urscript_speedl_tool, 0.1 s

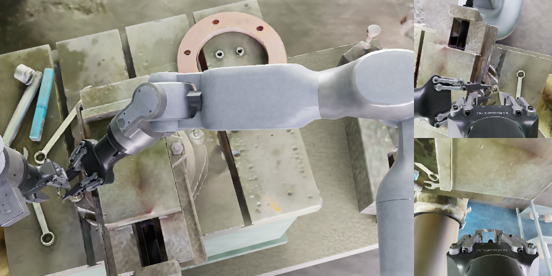R -269 997 243, -69 61 -37, 47 0 -88, 22. L -274 969 235, 16 98 7, -87 18 -47, 43. Camera 1199, 0 94 33, 100 0 0

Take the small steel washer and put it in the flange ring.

speedl(in_tool([-0.001, 0.003, 0.001, 0.00, 0.00, 0.00]), a=5) # right
rq_move(218) # right
speedl(in_tool([0.002, -0.005, 0.004, 0.03, 0.01, 0.00]), a=5) # left
rq_move(145) # left
